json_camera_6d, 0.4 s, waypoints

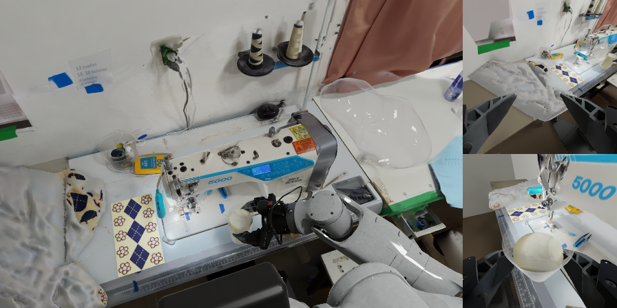R 27 191 845, -80 19 57, 23 -78 58, 66. L -553 301 558, 16 -28 95, 98 18 -11, 79. Camera 892, 0 -60 -80
{"right": {"position": [0.027, 0.191, 0.845], "rotation": [-0.558, -0.596, -0.577, 0.230, -0.779, 0.583], "gripper": 0.066}, "left": {"position": [-0.553, 0.301, 0.558], "rotation": [0.140, -0.942, -0.305, 0.977, 0.182, -0.114], "gripper": 0.079}}

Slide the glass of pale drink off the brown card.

{"right": {"position": [0.019, 0.197, 0.848], "rotation": [-0.559, -0.588, -0.584, 0.212, -0.782, 0.586], "gripper": 0.050}, "left": {"position": [-0.553, 0.301, 0.558], "rotation": [0.140, -0.942, -0.305, 0.977, 0.182, -0.114], "gripper": 0.079}}
